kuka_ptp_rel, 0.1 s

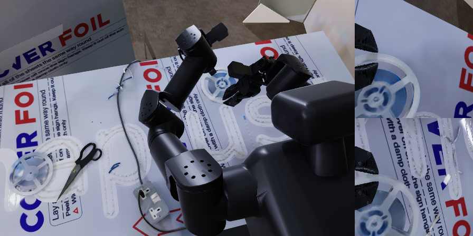R joints -34 -27 50 -122 23 77 72, 402 -20 91, 11 45 -88, 98 -20 1, 14. L joints -57 12 -53 -75 -13 60 -69, 561 -5 95, 11 -42 -90, -96 -27 1, 20. Camera -60 288 1009, 42 -10 -90, -23 -97 0

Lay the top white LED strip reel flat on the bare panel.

R: PTP_REL {A1 0.44, A2 -0.45, A3 -0.82, A4 0.35, A5 -0.31, A6 -0.78, A7 -0.15}
R: GRIP(0.0)
L: PTP_REL {A1 0.77, A2 2.32, A3 0.37, A4 -4.61, A5 -0.29, A6 3.17, A7 -0.61}
L: GRIP(19.7)
